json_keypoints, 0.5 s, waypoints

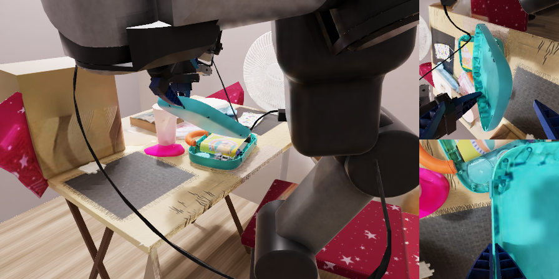R 304 -185 176, -7 14 -99, -79 60 14, 3. L 254 -21 303, -25 -58 -78, 20 75 -63, 102. Camera 109 638 459, 13 -91 -40, -99 -14 0
{"right": {"points": [311.8, -202.2, 294.6, 313.0, -191.7, 174.6, 294.9, -178.0, 177.8]}, "left": {"points": [284.4, 48.9, 395.7, 266.5, 25.4, 264.3, 242.4, -66.7, 340.9]}}

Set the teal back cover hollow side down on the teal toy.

{"right": {"points": [295.7, -186.6, 307.2, 302.9, -175.9, 187.5, 284.5, -168.0, 188.7]}, "left": {"points": [284.3, 48.7, 395.7, 266.5, 25.2, 264.3, 242.3, -66.9, 340.9]}}
